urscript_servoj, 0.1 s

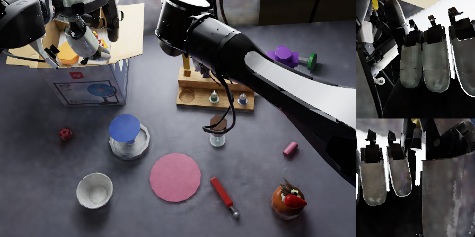R joints -5 -112 110 -53 -50 1, 608 32 143, 5 49 -87, -99 15 2, 12, tips 40 89 65, 43 52 70, 22 73 5, 37 71 -9, 48 71 -25. L joints -1 -63 83 -6 23 61, 556 157 203, -21 -73 -65, 96 -27 -1, 23, tips 45 -95 69, 44 -46 72, 22 -72 11, 34 -72 -3, 47 -70 -18. Camera 136 -7 712, 47 7 -88, 1 -100 -8
servoj([-0.0901, -1.9627, 1.9247, -0.9317, -0.8711, 0.0139]) # right
rq_move(223) # right
set_thumb([0.040, 0.089, 0.065]) # right
set_index([0.043, 0.052, 0.070]) # right
set_middle([0.022, 0.073, 0.005]) # right
set_ring([0.037, 0.071, -0.009]) # right
set_little([0.048, 0.071, -0.025]) # right
servoj([-0.0185, -1.1013, 1.4565, -0.1100, 0.4025, 1.0659]) # left
rq_move(192) # left
set_thumb([0.045, -0.095, 0.069]) # left
set_index([0.044, -0.046, 0.072]) # left
set_middle([0.022, -0.072, 0.011]) # left
set_ring([0.034, -0.072, -0.003]) # left
set_little([0.047, -0.070, -0.018]) # left

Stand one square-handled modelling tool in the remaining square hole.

servoj([-0.1046, -1.9612, 1.9106, -0.9487, -0.8756, 0.0389]) # right
rq_move(255) # right
rq_move(176) # left
set_index([0.044, -0.047, 0.072]) # left
